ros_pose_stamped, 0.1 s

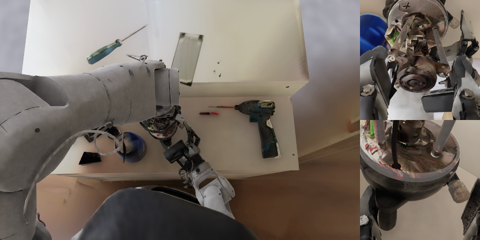R 366 74 49, 64 76 -13, 77 -61 21, 95. L 372 105 175, 0 0 -100, 35 -94 0, 64. Camera 194 -4 984, 22 7 -97, 29 -96 0
right_pose: {position: {x: 0.3659, y: 0.0737, z: 0.0494}, orientation: {x: -0.644, y: -0.388, z: -0.623, w: 0.215}}
right_gripper: {position: 0.0946}
left_pose: {position: {x: 0.3718, y: 0.1052, z: 0.1750}, orientation: {x: -0.985, y: -0.175, z: -0.001, w: 0.002}}
left_gripper: {position: 0.0641}

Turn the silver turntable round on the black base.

right_pose: {position: {x: 0.3658, y: 0.0739, z: 0.0494}, orientation: {x: -0.644, y: -0.388, z: -0.623, w: 0.216}}
right_gripper: {position: 0.0812}
left_pose: {position: {x: 0.3718, y: 0.1051, z: 0.1750}, orientation: {x: -0.992, y: -0.127, z: -0.001, w: 0.002}}
left_gripper: {position: 0.0235}
